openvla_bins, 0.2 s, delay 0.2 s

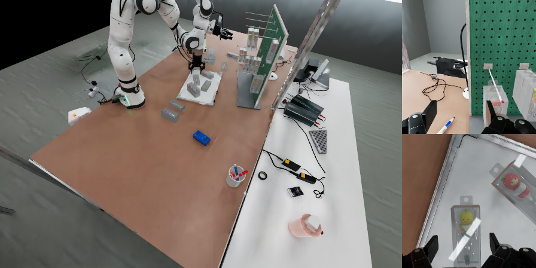R -42 -529 1393, -8 61 79, 99 -7 15, 76. L 266 -838 1375, 95 29 15, -15 80 -58, 71. Camera 876, 6 -60 -80

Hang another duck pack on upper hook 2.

127 132 133 128 128 128 217 128 128 128 128 128 128 204
